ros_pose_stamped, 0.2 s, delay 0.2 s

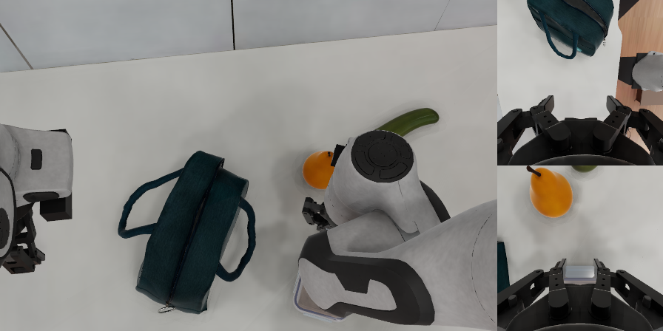R 328 -155 72, 0 0 -100, -38 -92 0, 43. L 326 259 303, -2 2 -100, -100 0 2, 85. Camera 99 20 1017, 35 -4 -93, -11 -99 0
right_pose: {position: {x: 0.3280, y: -0.1548, z: 0.0721}, orientation: {x: -0.981, y: 0.195, z: 0.000, w: 0.002}}
right_gripper: {position: 0.0426}
left_pose: {position: {x: 0.3258, y: 0.2592, z: 0.3030}, orientation: {x: -0.707, y: 0.707, z: 0.012, w: 0.000}}
left_gripper: {position: 0.0849}

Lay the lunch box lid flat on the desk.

right_pose: {position: {x: 0.3301, y: -0.1578, z: 0.0852}, orientation: {x: -0.981, y: 0.195, z: 0.000, w: 0.002}}
right_gripper: {position: 0.0027}
